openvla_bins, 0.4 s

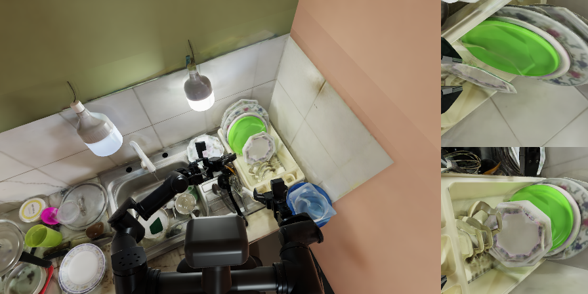R 207 174 1076, -15 -43 89, 98 -19 7, 107. L 55 46 1167, 79 -34 52, 56 2 -83, 27. Camera 1194, -2 -47 -88

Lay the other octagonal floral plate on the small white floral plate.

128 128 128 128 128 128 255 135 122 136 140 121 165 68
